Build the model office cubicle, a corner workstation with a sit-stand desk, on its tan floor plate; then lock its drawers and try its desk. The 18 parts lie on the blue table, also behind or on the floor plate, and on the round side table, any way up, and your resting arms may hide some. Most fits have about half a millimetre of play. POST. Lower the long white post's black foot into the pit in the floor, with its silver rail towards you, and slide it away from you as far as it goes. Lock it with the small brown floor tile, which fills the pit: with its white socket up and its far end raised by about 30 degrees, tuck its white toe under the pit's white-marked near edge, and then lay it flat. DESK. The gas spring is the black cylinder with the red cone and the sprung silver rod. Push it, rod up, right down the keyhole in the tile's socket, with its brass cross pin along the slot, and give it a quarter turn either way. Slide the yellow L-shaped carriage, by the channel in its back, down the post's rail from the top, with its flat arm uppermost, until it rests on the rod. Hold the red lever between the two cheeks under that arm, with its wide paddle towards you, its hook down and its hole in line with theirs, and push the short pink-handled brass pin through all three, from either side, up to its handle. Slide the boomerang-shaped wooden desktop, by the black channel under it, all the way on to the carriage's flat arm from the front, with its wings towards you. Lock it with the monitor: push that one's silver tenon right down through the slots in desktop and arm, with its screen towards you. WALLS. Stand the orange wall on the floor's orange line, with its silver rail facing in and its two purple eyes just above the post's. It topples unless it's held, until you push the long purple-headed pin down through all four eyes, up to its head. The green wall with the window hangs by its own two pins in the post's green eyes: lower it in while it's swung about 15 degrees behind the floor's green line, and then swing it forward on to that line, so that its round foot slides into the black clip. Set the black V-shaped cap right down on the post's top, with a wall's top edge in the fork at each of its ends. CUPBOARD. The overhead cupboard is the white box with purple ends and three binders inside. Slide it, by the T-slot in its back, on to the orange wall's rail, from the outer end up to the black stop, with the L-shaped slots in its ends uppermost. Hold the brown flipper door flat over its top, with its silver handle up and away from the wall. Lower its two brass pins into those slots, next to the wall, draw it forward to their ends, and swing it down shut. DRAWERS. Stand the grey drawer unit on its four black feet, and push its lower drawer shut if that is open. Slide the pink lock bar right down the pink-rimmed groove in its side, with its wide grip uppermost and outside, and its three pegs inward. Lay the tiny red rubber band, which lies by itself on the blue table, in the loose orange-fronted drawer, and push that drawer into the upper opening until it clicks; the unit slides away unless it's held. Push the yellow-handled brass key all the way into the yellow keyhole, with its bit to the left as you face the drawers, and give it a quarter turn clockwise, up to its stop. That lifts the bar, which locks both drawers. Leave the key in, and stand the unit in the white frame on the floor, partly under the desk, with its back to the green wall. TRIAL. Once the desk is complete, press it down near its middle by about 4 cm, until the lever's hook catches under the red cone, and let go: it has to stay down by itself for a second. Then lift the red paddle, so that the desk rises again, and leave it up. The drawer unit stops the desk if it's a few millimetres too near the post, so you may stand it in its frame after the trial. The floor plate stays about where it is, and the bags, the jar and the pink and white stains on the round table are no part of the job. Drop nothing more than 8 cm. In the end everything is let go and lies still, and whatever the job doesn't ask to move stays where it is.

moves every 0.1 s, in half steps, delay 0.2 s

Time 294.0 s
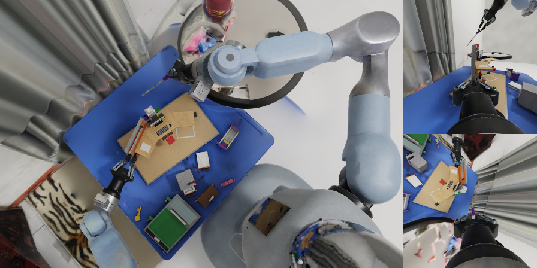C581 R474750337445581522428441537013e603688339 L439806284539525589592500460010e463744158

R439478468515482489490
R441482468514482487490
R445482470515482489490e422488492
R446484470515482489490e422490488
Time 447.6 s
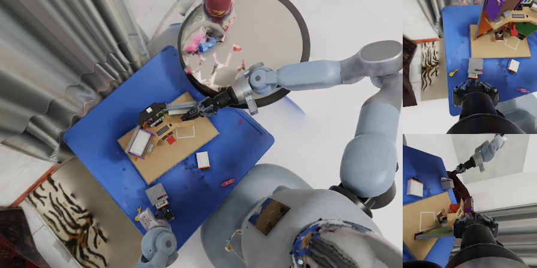C581 R484771305410515460479403510019e627709329 L463810226490597524584495555018e446691134

L502532486
L501532497499496498500
L503530501
L501524502e500518504
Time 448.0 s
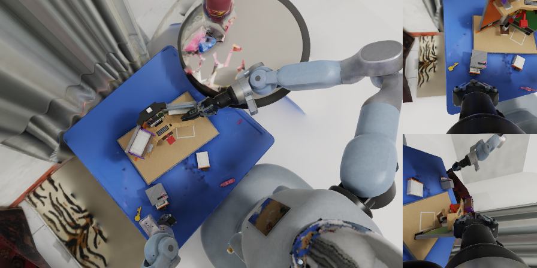C581 R484771305410515460479403510019e627709329 L465819221492597524581492558000e447694133

L502520499e503516501
L502516499499498498500
L501514502
L500512504
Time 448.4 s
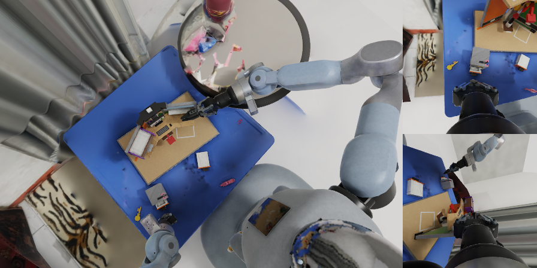C581 R484771305410515460479403510019e627709329 L465824221493597523580492559000e446697135

L501514502
L501512502502498499500
L500508500
hold
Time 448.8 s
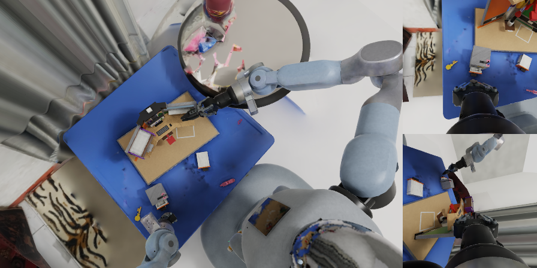C581 R484771305410515460479403510019e627709329 L465826222493597523580491560000e445698137

hold
hold
L497500508
L492500517
L489500520
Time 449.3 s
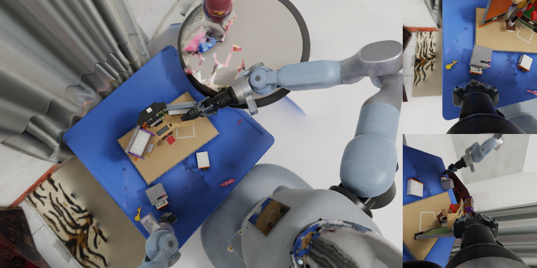C581 R484771305410515460479403510019e627709329 L465827222493597524579491560000e445698137

L487498519
L490498511
L492498510
L492498512
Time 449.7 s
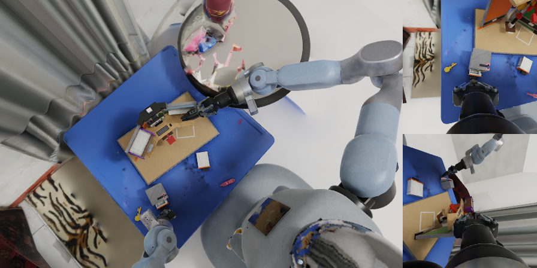C581 R484771305410515460479403510019e627709329 L464827224494597524579491560000e445699139

L491498515
L491498513
L491498513
L493498510
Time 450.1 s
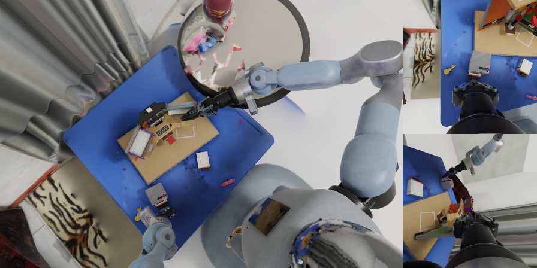C581 R484771305410515460479403510019e627709329 L463827227493597524579491560000e444700141

L494498505
L496498502
hold
hold
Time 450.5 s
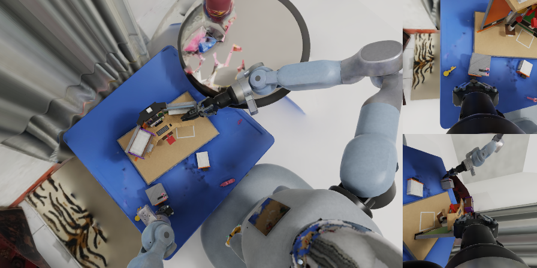C581 R484771305410515460479403510019e627709329 L462827228493597524579491560000e444700141

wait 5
L506482489
L512464477
L528454494504514498532
L538452516506528499532
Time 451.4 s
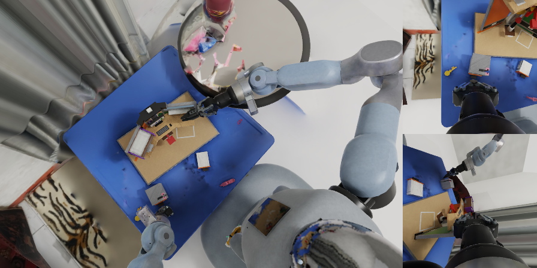C581 R484771305410515460479403510019e627709329 L462825226493597523579491560000e444699140

L548458528508534498526
L554462532508536498508
L557466533508538498500
L561468536509538500500
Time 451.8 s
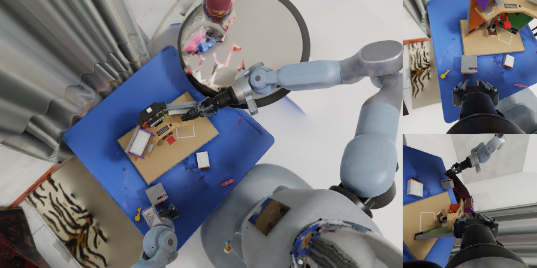C581 R484771305410515460479403510019e627709329 L470816229498596528589489543031e445695137

L539482522504522500500
L545484521504522498500
L555480528506532499500
L543484522505522497500
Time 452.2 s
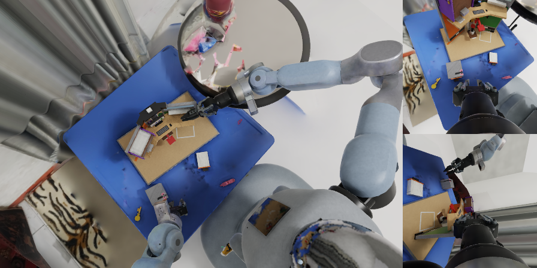C581 R484771305410515460479403510019e627709329 L479811235504595532597488523032e444695139

L542486520504522498500
L554482526506532499500
L543486522506524499500
L541490518504522500500e483486541
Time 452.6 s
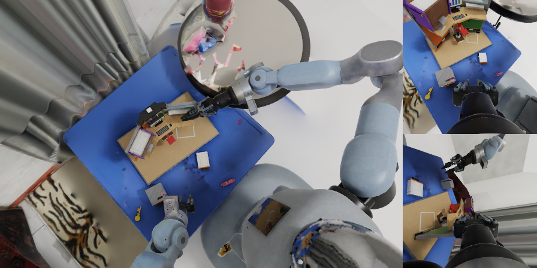C581 R484771305410515460479403510019e627709329 L488807240511593534599487503032e442695143

L557488522506532499500e478484558
L564484530509540500500
L561488527507538501500
L561492523506538499500
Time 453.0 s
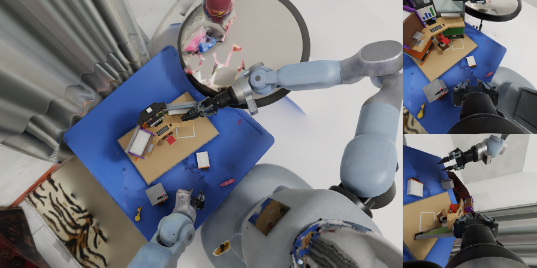C581 R484771305410515460479403510019e627709329 L498804246519591536598487482032e439694152

L558494522506538499500e484478576
L548500518507538501500e485468582
L542502516507538501500
L537508509507536501500
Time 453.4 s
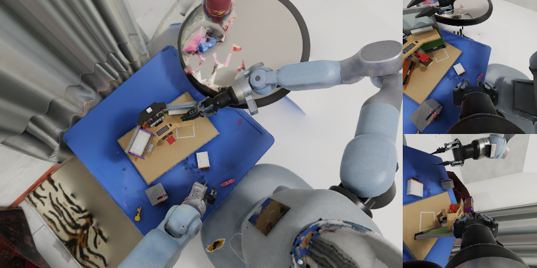C581 R484771305410515460479403510019e627709329 L510802251529589534589489455032e436692165

L535508510507538501500
L529514502506538499500e500472566
L522516501507536501500e501470565
L511522491506536504500
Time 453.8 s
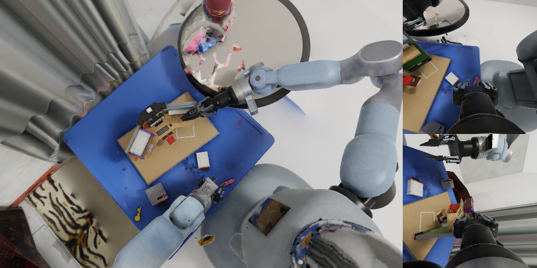C581 R484771305410515460479403510019e627709329 L519803253538587530572492431032e435688178

L509522487507538501500
L500528480506538499500
L491534476505536502500
L496536486503520501500
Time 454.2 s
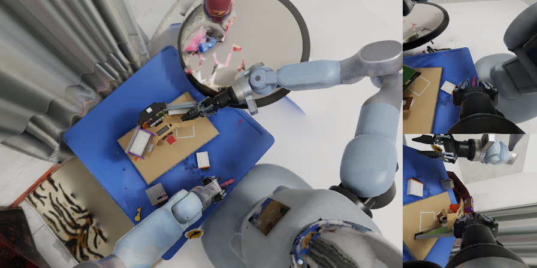C581 R484771305410515460479403510019e627709329 L523807252545586524551497414032e435685188

L508532498e503530512
L513530500e504534509
L513524500
L510518502
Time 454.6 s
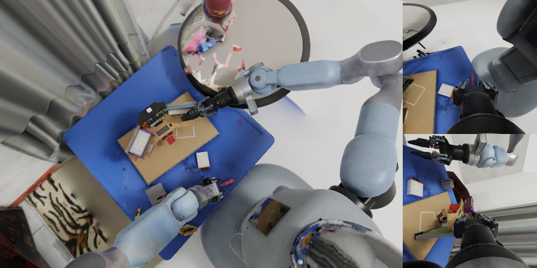C581 R484771305410515460479403510019e627709329 L523813250547586520540499408032e436686192

L510514502
L509514500
L506514499
L506514499500502500500
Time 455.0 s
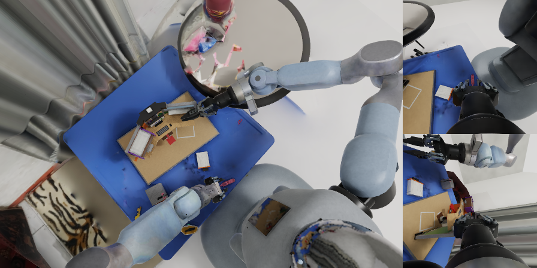C581 R484771305410515460479403510019e627709329 L524816251548586520540499408032e437689194

L507512501
L506508499
L504502500
L502500499
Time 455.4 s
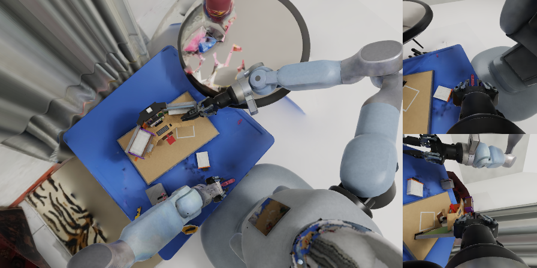C581 R484771305410515460479403510019e627709329 L526818251548586520539499408032e437692196

hold
L508518503
L513532505499502503500
L514532502
L512524503
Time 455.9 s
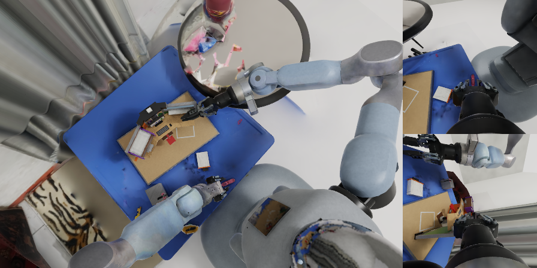C581 R484771305410515460479403510019e627709329 L526820252547586520539500408032e438693197

L510520502
L510518502
L509516500
L507514501
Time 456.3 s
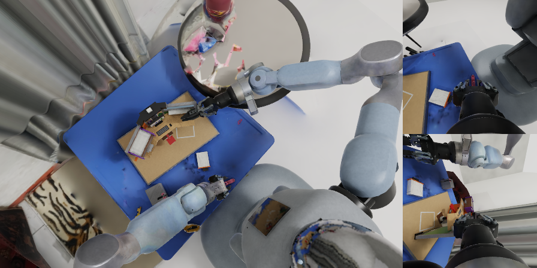C581 R484771305410515460479403510019e627709329 L528825253547586519538500408032e439697200

L504508500e502514495
L505508502e502514495
L507510501
L506512499
